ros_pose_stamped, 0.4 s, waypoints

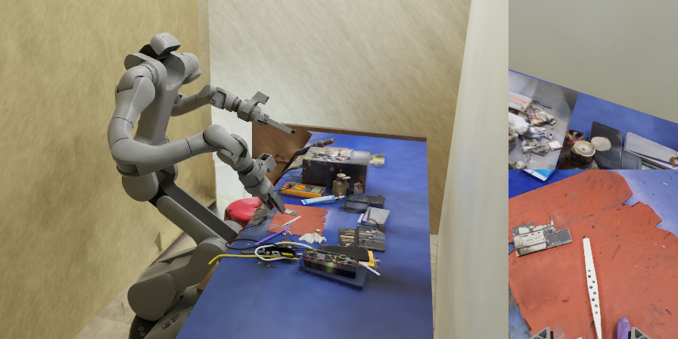R 488 -114 88, 26 55 -79, 91 -41 2, 46. L 427 265 265, 93 3 -37, 15 -94 30, 119. Camera 975 -1661 825, -33 88 -34, 94 35 0
right_pose: {position: {x: 0.4883, y: -0.1142, z: 0.0881}, orientation: {x: -0.793, y: -0.518, z: -0.274, w: 0.166}}
right_gripper: {position: 0.0458}
left_pose: {position: {x: 0.4273, y: 0.2652, z: 0.2652}, orientation: {x: 0.813, y: 0.148, z: 0.557, w: 0.081}}
left_gripper: {position: 0.1190}

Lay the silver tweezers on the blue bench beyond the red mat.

right_pose: {position: {x: 0.5073, y: -0.1059, z: 0.0894}, orientation: {x: -0.777, y: -0.550, z: -0.255, w: 0.170}}
right_gripper: {position: 0.0379}
